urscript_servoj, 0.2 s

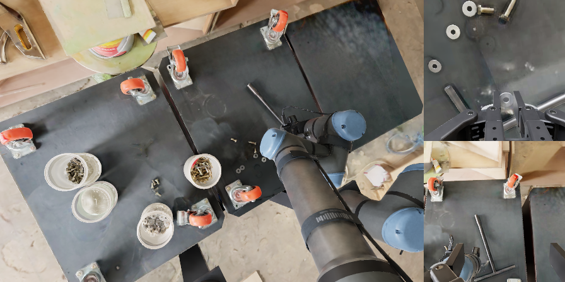R joints -72 -53 -112 -76 82 16, 370 -339 561, 50 2 -86, -1 -100 -3, 88. L joints -134 -126 -107 -37 90 -125, 327 -225 58, 0 0 -100, 98 -18 0, 17. Camera 456 212 829, -3 -23 -97, -43 -87 22
servoj([-1.2624, -0.9248, -1.9475, -1.3310, 1.4379, 0.2743]) # right
rq_move(0) # right
servoj([-2.3454, -2.2061, -1.8659, -0.6464, 1.5724, -2.1757]) # left
rq_move(206) # left

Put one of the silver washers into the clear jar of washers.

servoj([-2.2954, -2.0872, -1.8618, -0.7669, 1.5741, -2.1266]) # left
rq_move(255) # left
